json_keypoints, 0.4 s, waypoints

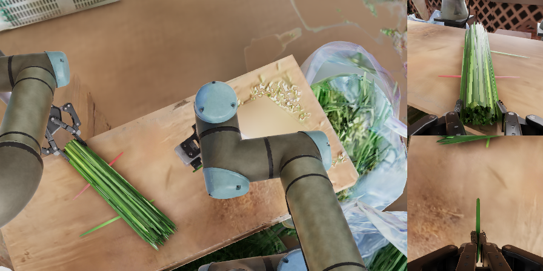R 325 -204 93, 0 0 -100, 97 25 0, 5. L 490 86 16, -77 -34 -54, -40 92 0, 46. Camera -16 -32 1353, 30 -13 -95, -39 -92 0
{"right": {"points": [325.5, -204.1, 212.6, 312.8, -206.7, 92.6, 337.3, -200.4, 92.5]}, "left": {"points": [582.4, 126.4, 81.0, 476.7, 116.5, 16.1, 503.2, 55.8, 15.9]}}

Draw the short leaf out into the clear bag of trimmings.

{"right": {"points": [390.0, -410.5, 220.0, 377.6, -413.1, 100.0, 401.6, -407.0, 100.0]}, "left": {"points": [582.5, 126.5, 81.4, 477.6, 114.7, 16.3, 502.4, 57.8, 16.2]}}
